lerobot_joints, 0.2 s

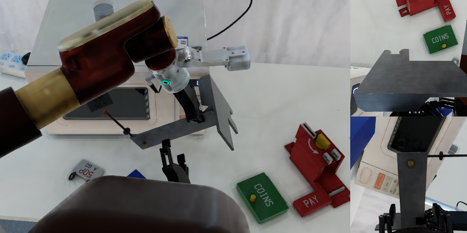R joints 13 17 -64 -100 -113 48 29, 473 21 172, 98 17 4, -11 42 90, 69. L joints -92 15 82 -67 -27 57 -63, 538 -33 221, 12 -37 -92, -98 -17 -6, 5. Camera -46 -22 939, 63 5 -78, 8 -100 0
{"right_j1.pos": 13.4, "right_j2.pos": 16.5, "right_j3.pos": -63.8, "right_j4.pos": -100.4, "right_j5.pos": -113.3, "right_j6.pos": 47.7, "right_j7.pos": 29.0, "right_grip.pos": 98, "left_j1.pos": -91.9, "left_j2.pos": 14.9, "left_j3.pos": 81.5, "left_j4.pos": -66.9, "left_j5.pos": -26.9, "left_j6.pos": 57.1, "left_j7.pos": -63.0, "left_grip.pos": 7}

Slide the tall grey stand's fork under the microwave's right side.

{"right_j1.pos": 13.4, "right_j2.pos": 16.5, "right_j3.pos": -63.8, "right_j4.pos": -100.3, "right_j5.pos": -113.3, "right_j6.pos": 47.7, "right_j7.pos": 29.0, "right_grip.pos": 98, "left_j1.pos": -91.8, "left_j2.pos": 15.1, "left_j3.pos": 81.6, "left_j4.pos": -66.8, "left_j5.pos": -27.7, "left_j6.pos": 57.2, "left_j7.pos": -63.6, "left_grip.pos": 0}
